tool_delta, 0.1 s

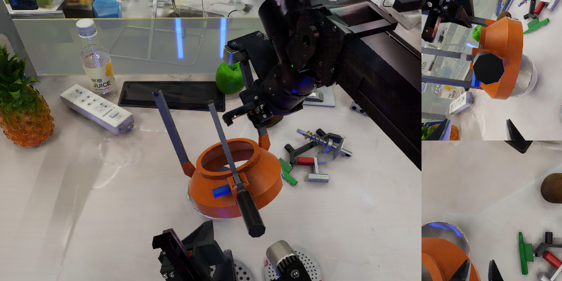R 74 415 408, -26 88 39, 85 1 52, 14. L 6 383 173, 13 35 93, 43 82 -37, 41. Camera 604, 0 76 65, 100 0 0

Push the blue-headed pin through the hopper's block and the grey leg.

R498506497486498507486 L496503494501498509501
